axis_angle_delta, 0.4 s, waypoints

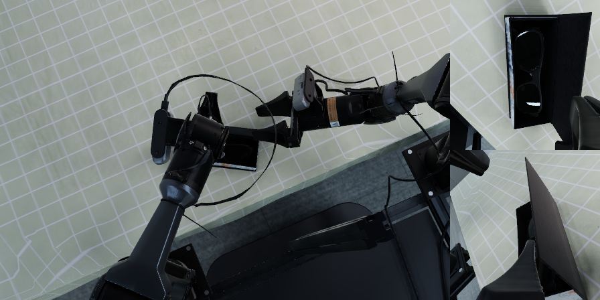R 202 19 78, 31 89 -33, 70 -45 -55, 63. L 206 127 150, 21 -10 -97, 84 -49 24, 0. Camera -15 187 1172, 17 -7 -98, -40 -92 0

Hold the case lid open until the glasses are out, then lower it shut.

right position: 0.0 0.0 -0.3; rotation: -0.55 0.78 0.30 0.4; gripper: 6.2
